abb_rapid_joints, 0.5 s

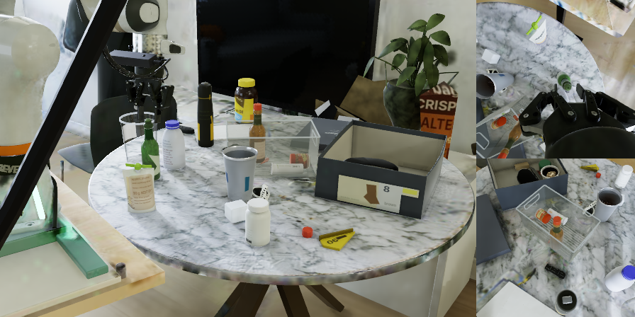R joints 18 1 8 -147 -1 142 2, 372 183 175, -12 -7 -99, -43 90 -1, 52. Camera -216 -1016 596, 55 75 -38, 81 -59 0
MoveAbsJ [17.8,0.8,8.2,-147.0,-1.4,142.2,2.0], vmax, fine, tool0;
g_MoveTo 52.0;

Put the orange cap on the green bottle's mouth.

MoveAbsJ [13.6,-5.0,3.6,-145.6,-2.1,134.3,-11.0], vmax, fine, tool0;
